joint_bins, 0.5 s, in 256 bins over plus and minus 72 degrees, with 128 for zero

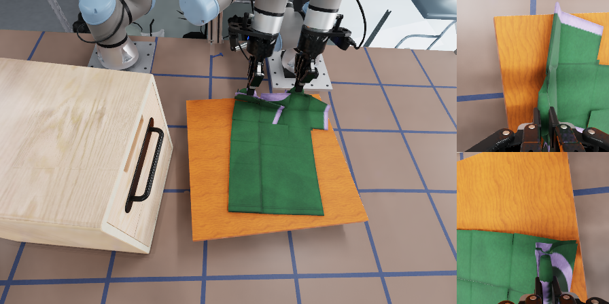R joints 145 -76 105 -126 -109 145, 292 125 171, 31 -9 -95, -95 0 -31, 12. L joints -73 -40 -150 -62 83 -76, 271 280 171, 31 -2 -95, 95 3 31, 11. Camera 809 14 713, -48 6 -87, 2 100 6

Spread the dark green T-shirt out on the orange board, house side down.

128 128 127 129 128 128 0 128 128 128 128 128 128 1
